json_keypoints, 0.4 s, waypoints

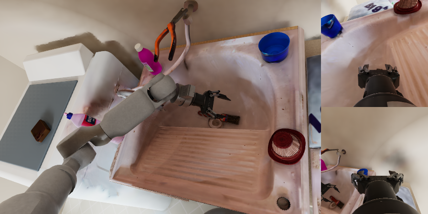R 537 -329 200, 91 29 -29, 29 -96 -4, 102. L 524 11 -91, 12 -60 -79, -98 7 -21, 70. Camera 145 -206 703, 37 52 -77, 23 -85 -47
{"right": {"points": [427.9, -363.5, 235.8, 520.0, -271.0, 203.2, 554.7, -387.6, 197.8]}, "left": {"points": [509.4, 83.1, 3.6, 480.6, 13.8, -100.2, 568.1, 7.5, -81.5]}}

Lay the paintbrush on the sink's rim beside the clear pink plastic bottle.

{"left": {"points": [535.7, 111.0, -45.8, 497.7, 86.9, -165.1, 582.3, 72.0, -157.9]}}
